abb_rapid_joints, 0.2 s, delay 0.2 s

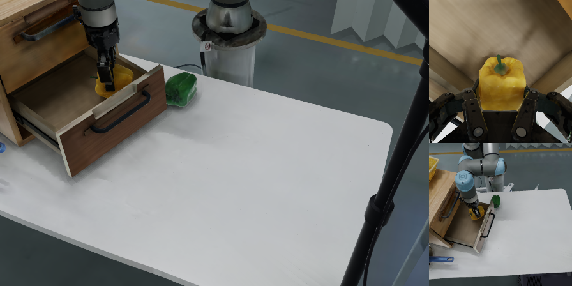R joints 123 -100 -110 -60 90 69, 506 167 131, 1 0 -100, -57 -82 -1, 62. Camera 895 1075 929, -42 -54 -73, -79 61 0
MoveAbsJ [122.9,-100.0,-109.5,-60.2,89.8,68.9], vmax, fine, tool0;
g_MoveTo 61.7;

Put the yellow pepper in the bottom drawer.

MoveAbsJ [122.8,-100.3,-109.9,-59.8,89.8,69.1], vmax, fine, tool0;
g_MoveTo 22.7;
